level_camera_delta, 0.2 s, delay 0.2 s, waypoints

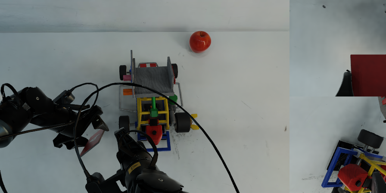R -26 490 164, -17 80 57, -45 -58 68, 17. L -133 593 252, 45 89 10, 78 -45 45, 62. Camera 684, 0 85 53, 100 0 0

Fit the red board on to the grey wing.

R476506496500487488501 L517513474492495500460
